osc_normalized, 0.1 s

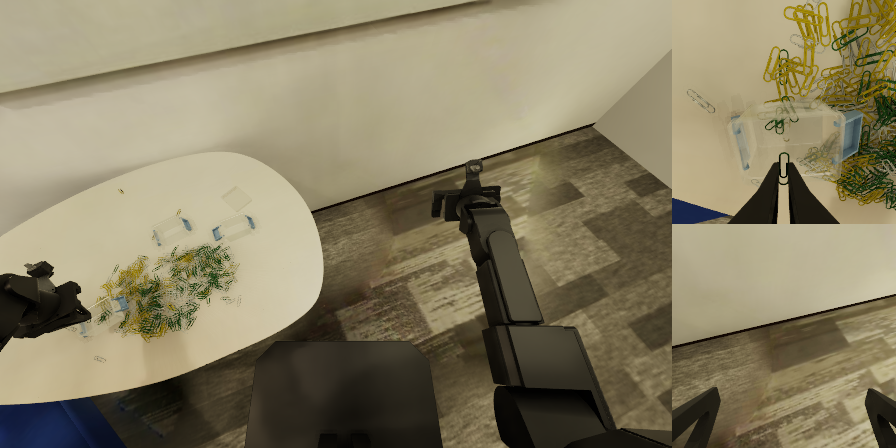R 602 -280 136, 82 -10 -56, -1 -99 16, 99. L 318 583 65, 0 1 -100, 55 -83 -1, 6. Base. Camera 220 26 659, 49 0 -87, 0 -100 0

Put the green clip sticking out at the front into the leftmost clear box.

[0.000, 0.000, 0.000, 0.000, 0.000, 0.000, -0.97, 0.002, 0.005, -0.015, -0.001, 0.002, 0.008, 0.91, 0.000, 0.000, 0.000]
